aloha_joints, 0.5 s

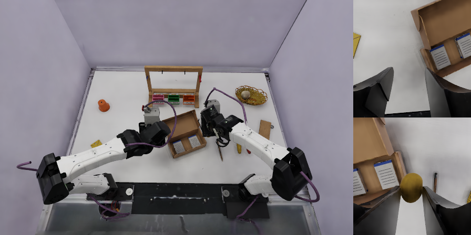R joints 36 79 56 -37 16 23, 269 -145 121, 55 6 -84, 13 -99 2, 32. L joints -59 70 54 -40 -34 -48, 216 101 162, 71 -9 -70, -3 -100 9, 52. Camera -149 10 974, 50 0 -87, 1 -100 1
[-1.025, 1.223, 0.942, -0.705, -0.589, -0.829, 0.57, 0.627, 1.385, 0.971, -0.637, 0.279, 0.399, 0.35]

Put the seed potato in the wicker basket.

[-1.161, 1.573, 1.182, -0.941, -0.630, -1.262, 0.63, 0.352, 1.308, 0.987, -0.705, 0.149, 0.219, 0.23]
